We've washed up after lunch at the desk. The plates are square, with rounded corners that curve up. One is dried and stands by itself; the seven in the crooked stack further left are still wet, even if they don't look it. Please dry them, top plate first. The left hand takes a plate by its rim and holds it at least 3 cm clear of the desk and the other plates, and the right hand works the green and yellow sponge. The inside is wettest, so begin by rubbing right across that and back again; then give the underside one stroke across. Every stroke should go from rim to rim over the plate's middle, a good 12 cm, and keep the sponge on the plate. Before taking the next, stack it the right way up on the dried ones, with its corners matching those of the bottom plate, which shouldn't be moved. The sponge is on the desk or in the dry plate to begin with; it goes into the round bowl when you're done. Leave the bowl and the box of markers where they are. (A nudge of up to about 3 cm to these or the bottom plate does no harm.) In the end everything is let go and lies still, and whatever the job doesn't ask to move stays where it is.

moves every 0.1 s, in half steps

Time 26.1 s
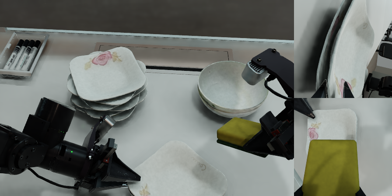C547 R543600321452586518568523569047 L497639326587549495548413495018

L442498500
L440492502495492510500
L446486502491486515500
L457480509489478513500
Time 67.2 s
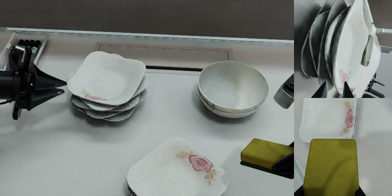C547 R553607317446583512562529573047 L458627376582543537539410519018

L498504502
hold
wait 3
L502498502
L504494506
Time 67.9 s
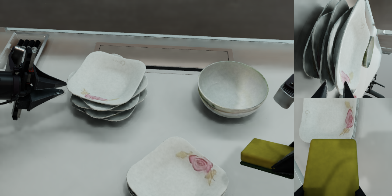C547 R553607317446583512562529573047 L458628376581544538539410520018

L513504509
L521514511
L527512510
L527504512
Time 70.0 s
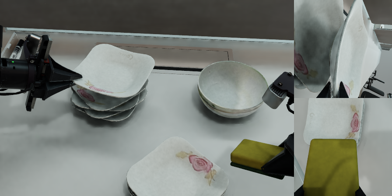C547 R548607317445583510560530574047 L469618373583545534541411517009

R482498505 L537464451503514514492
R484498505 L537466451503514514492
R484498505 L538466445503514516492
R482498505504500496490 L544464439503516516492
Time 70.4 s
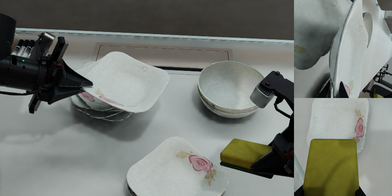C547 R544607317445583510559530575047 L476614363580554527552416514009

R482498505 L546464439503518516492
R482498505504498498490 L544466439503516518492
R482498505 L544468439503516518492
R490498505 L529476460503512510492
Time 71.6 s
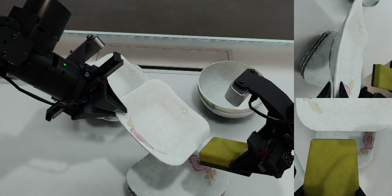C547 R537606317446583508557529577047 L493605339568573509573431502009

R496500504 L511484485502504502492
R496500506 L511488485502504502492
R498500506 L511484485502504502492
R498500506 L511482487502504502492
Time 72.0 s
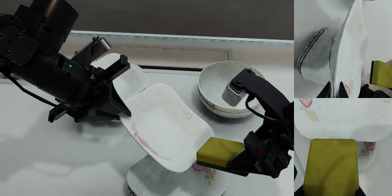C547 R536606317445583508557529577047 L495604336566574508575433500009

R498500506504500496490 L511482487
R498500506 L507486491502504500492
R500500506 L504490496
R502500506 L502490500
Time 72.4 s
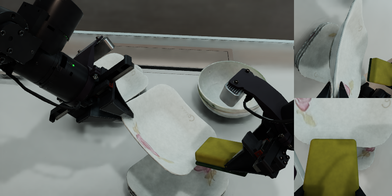C547 R535606317446584508556529577047 L496603335566575507575434499009

R502500506 L502492500
R502500506 L502492500
R500500504 L502492500
L502492500
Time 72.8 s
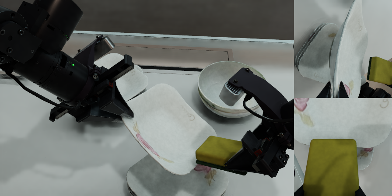C547 R535606318447584509557527577047 L496603335566575507575434499009

L502494500
L502496498
hold
hold
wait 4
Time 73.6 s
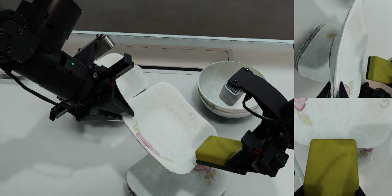C547 R535606318447584510557527577047 L496602335566575507575434498009

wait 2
R496510506498496494490
R491518515495494488490
R491520509495496490490
R496516500
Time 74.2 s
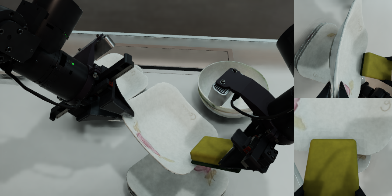C547 R534609320451587507556526578047 L496602335566575507575434498009

R486514507
R473514516
R456514529
R445514538 L502496502
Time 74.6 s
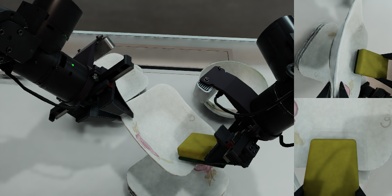C547 R528610324451587507556526579047 L496603334566575507575434498009

R443502544 L502496502
R445486546 L502496502
R462484533 L506494498
R464484529 L506494498
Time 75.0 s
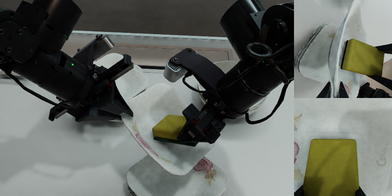C547 R519608332451587507556525579047 L496603335566575507575434498009

R460480535 L504496498
R464484531 L502498498
R470474528 L504498496
R472458534 L504498496
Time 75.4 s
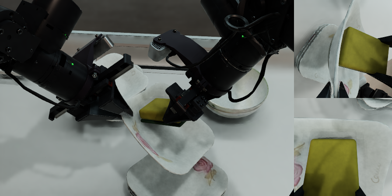C547 R513603339452587507557525578047 L496603335566575508575434498009

R476456530 L504498498
R478462524 L502500496
R488494505502498506490 L502502494
R499524486503500508490 L502502494
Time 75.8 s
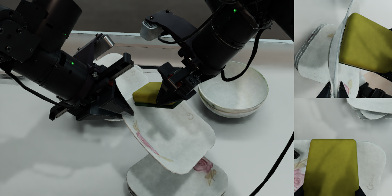C547 R511599341451587507557526578047 L496603334566575507575434499009

R512544471505500510490
R522552466507502510490 L503496508
R514538477504502506490 L503494508
R522526472 L503494508
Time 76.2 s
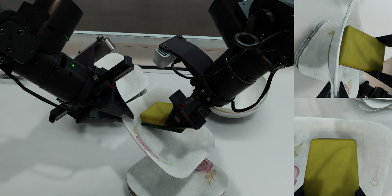C547 R514606336448585510557526578047 L496603334566575506575434499009

R539526459 L500496506
R537524461 L500498506
R541528457496498496490 L497500508
R546532449 L494502506
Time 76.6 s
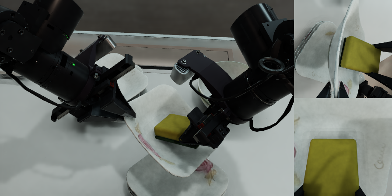C547 R521609330446583513557525578047 L497602334567574506574433497009

R539526457496498498490 L494502504
R545514459494496496490 L494502504
R555504452494496496490 L494502504
R557498452494498496490 L494504504
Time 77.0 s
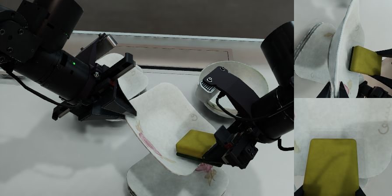C547 R530611323447584512558525578047 L497602334568573506573432497009

R543492461 L494506500498496504492
R534482470 L494506498498496504492
R532470476 L494506500
R527466488508498505490 L492500501498496502492
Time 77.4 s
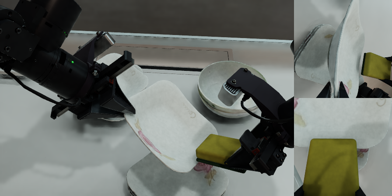C547 R537607319448585511558525578047 L497601335567573508574432498009

R522468496519498509490 L492494501498494500492
R516472505529498512490 L490480503498490496492
R513476513533496514490 L490472505497488492492
R509478519539496515490 L490464507499486488492
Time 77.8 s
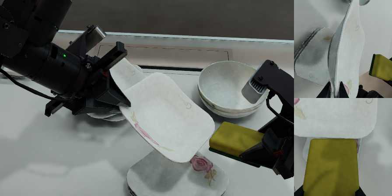C547 R541602320443578526557515581047 L495597336569571513572430502009

R508478524541496515490 L492460507501486484492
R504478528541496513490 L494456506499486482492
R500478530543496513490 L496458504497488482492
R496478532543496513490 L496456504497490482492
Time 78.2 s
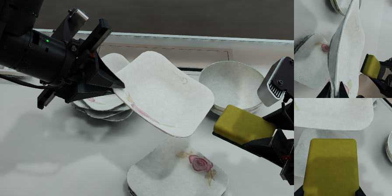C547 R542600325438565543556498583047 L493589339574564521564424508009

R492476535543496515490 L494454504499490480492
R487474537541494517490 L494452504499490480492
R483472537541494517490 L496452504499492480492
R477468540541494519490 L496456502499492482492
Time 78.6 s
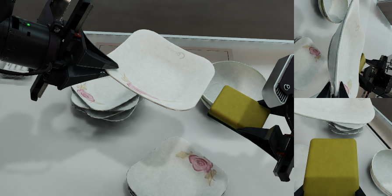C547 R540597331432547555555483582047 L491580340579556526555417513009

R473464542542494521490 L496454504499492482492
R467460540542494523490 L498452506501492480492
R465460541542492525490 L498454506499492480492
R465456539542492527490 L498456506499492480492
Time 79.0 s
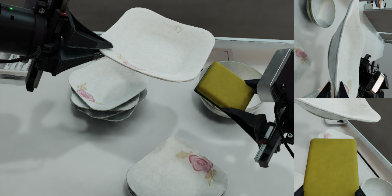C547 R534592338425524561555471578047 L490572342582547532544412516009

R464454537542492529490 L498460506499492482492
R472458524534492524490 L500470504499494488492
R481464513523494516490 L502482502500498494492
R489472509517496513490 L502490500498498496492
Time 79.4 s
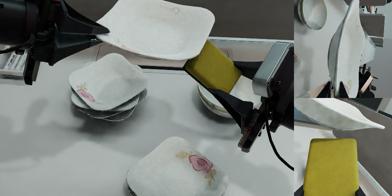C547 R529587343420503560556465575047 L489567342584542535538409518009

R490482507513498511490 L500492500
R490484507511498509490 L500492502
R490482507513498509490 L500492502
R492486507511500507490 L502494502
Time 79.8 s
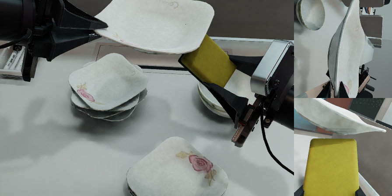C547 R527585344419495559556464574047 L489565342584541536537409518009

R498490504506500506490
R500494502
R502498502 L502504500
L502502500
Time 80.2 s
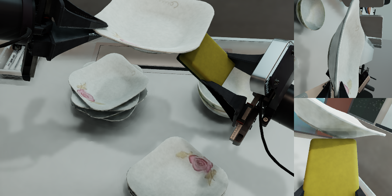C547 R527584344419493558556464574047 L489565342584541536537409518009

hold
hold
hold
hold
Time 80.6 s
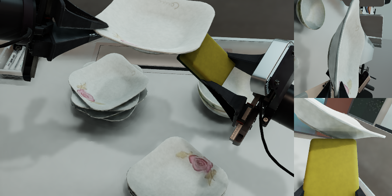C547 R527584344419492558556463574047 L489565342584541535537409518009

hold
R500494502498502504490
R496490502497504510490
R496482502499504508490
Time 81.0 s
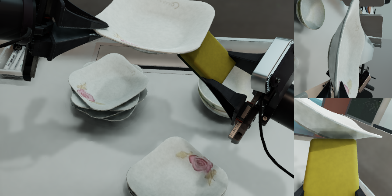C547 R527583345420491560559466573047 L489565342584541535537409518009

R498474500
R482494501502508506490
R462518499507516512490
R448526500509520515490
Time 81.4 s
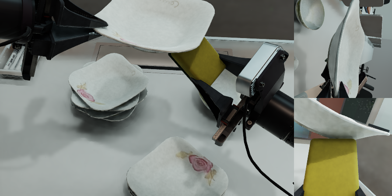C547 R523584345424488564564468570047 L489565343584541535537409518009

R448516500513524519490
R454498507513528519490
R456486505513526519490
R461480509513526519490
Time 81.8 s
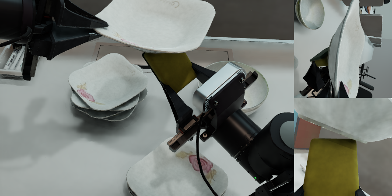C547 R512588345437475574577473557047 L489565342584541535537409518009

R461480509513526517490
R448480506507528512490
R436480503502528506490
R458486501500518502490
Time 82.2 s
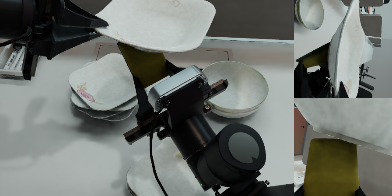C547 R502586346451470582587478544047 L489565343584541535537409518009

R468490500500518500490
R468490500498522500490 L500504500
R458492499496524500490
R458492497496524500490
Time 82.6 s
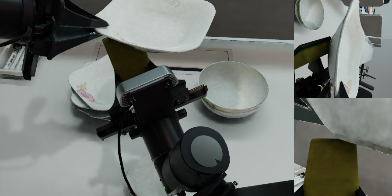C547 R495586347464473589593480531047 L489565343584541535537409518009

R454478499496526500490
R450462500496526500490
R446446500498526500490
R454448501496528500490
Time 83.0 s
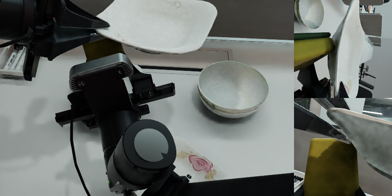C547 R485580347480476595597481516047 L489565342585541535537409518009

R470490500496520498490 L496502502
R480528497498508498490 L496502504
R493548484490492497490 L499506512506490500492
R500548470482478495490 L501506520516484497492
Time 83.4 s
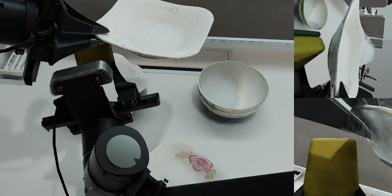C547 R482585347485480597597480511047 L489567342583542535538410520009

R511536455476468496490 L504510526524478498492
R516532449474464496490 L504508530532476498492
R524530444472462496490 L504514532536478503492
R530528444474462496490 L502520534539480507492
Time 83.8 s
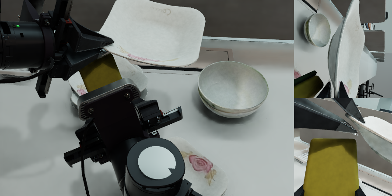C547 R488592336463498593591481536047 L490576347576539553539409512009

R538522443476460496490 L502528528539488515492
R542520443475458494490 L502534524540496521492
R546516449473460492490 L505540512532510526492
R549518450469462490490 L508546501524520526492
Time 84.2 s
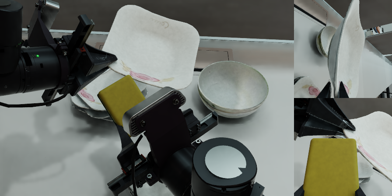C547 R498594327443513581580486558047 L490586349570541558553415496009

R555522458465470486490 L515552485507530518492
R562526464461474485490 L518554471493536511492
R538520477473484488490 L514532477492526503492
R539516479471486488490 L516532471486524497492
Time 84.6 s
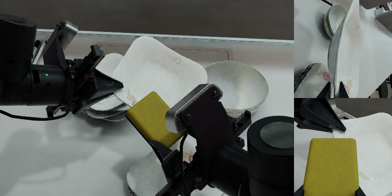C547 R508596323437530571573492568047 L492596345575548545558419491009

R553516482467486486490 L518540467481526491492
R571514483461490483490 L521552456475530490492
R569520479459488481490 L523552454475530488492
R569522481456490479490 L523544456481528483492
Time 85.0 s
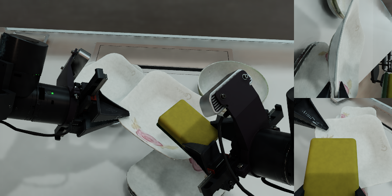C547 R522598322438553558570503572047 L495608338583551523553415497009

R569522481456490479490 L521540458485526483492
R569522481457490481490 L521538460489524483492
R563518480459490483490 L520532465491522483492
R537512481471490490490 L514516475495516486492
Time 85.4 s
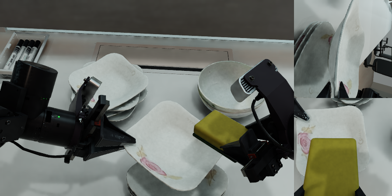C547 R535601321446573542570512570047 L497618331588547509547412500009

R529508482475492492490 L513510479499514488492
R529506484475492492490 L513510479501514488492
R531504486475494492490 L512514477499514488492
R519504485480494495490 L511506481499512490492
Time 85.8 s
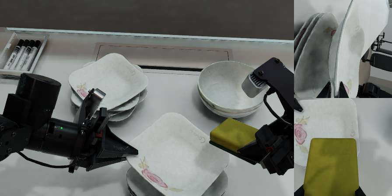C547 R541602321450581531570517569047 L498622329590544505544410499009

R513502485482494499490 L511500483501512490492
R511500487484494499490 L509500483501510492492
R511498487484496499490 L509502483501510492492
R511498487484496499490 L509500483501510492492
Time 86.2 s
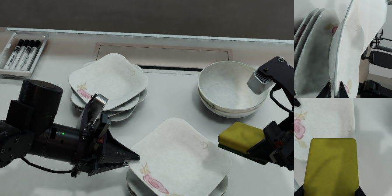C547 R544602320452585523570521568047 L499624328591542503542409498009

R511500487484496499490 L509500485501510492492
R511500487486496499490 L509500483501512492492
R507500487488496499490 L507498485501510492492
R503498488492496501490 L505494488500508494492
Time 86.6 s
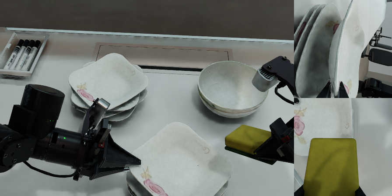C547 R547603320454587517570524567047 L499626326591541501541409497009

R499498490 L505490490500508494492
R497498490 L505490490500508494492
R495498492 L505490490500508494492
R495498490 L505490492500506494492
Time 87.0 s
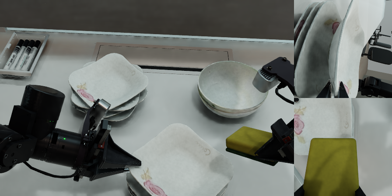C547 R547603319454587516570525567047 L499626326592540499540408497009

R495498492 L504492494502504496492
R496498496 L504494498
R498498498 L502496498
hold
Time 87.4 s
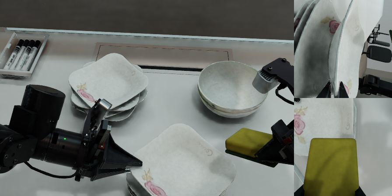C547 R547603319453587515569526567047 L500625325592539498539408496009

hold
hold
hold
L498514502500502498492
L496530504
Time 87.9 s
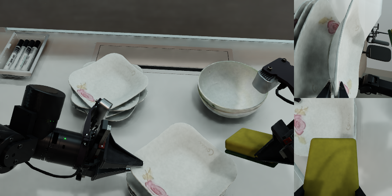C547 R547602319453587515569526567047 L500626325593538497537407495009

L496538504
L496536502
L498524502
L498518502
